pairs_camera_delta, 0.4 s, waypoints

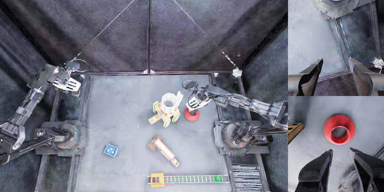R 291 67 995, 1 40 92, 86 -47 19, 29. L -368 -14 908, 2 40 92, -94 -30 15, 55. Camera 1056, -2 -40 -92

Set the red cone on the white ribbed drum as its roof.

R: position x=+2 y=+9 z=+19 rotation rx=+0.6 ry=+0.2 rz=-0.8 grip=+1 | L: position x=+0 y=+0 z=+0 rotation rx=+0.1 ry=+0.1 rz=+0.0 grip=+1
